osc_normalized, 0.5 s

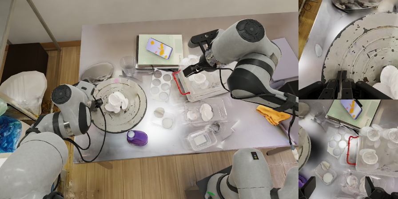R 464 -338 350, 29 8 -95, 0 -100 -8, 90. L 571 116 137, 20 -14 -97, 0 -99 15, 7. Camera 122 17 1100, 37 -16 -92, -39 -92 0

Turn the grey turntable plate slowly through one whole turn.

[0.000, 0.000, 0.000, 0.000, 0.000, 0.000, -1.00, 0.199, -0.033, 0.003, 0.000, 0.000, 0.000, 0.85]
